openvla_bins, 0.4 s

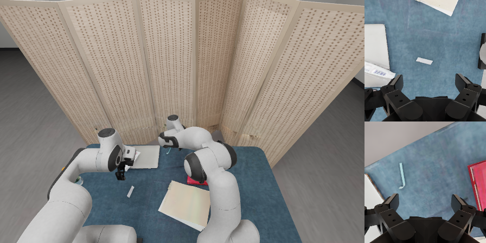R -62 201 1262, -1 69 72, 89 33 -30, 85. L -318 279 919, 0 71 70, 1 70 -71, 85. Camera 1161, 0 -70 -72

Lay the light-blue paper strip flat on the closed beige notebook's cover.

122 130 140 127 122 121 255 128 128 128 128 128 128 255
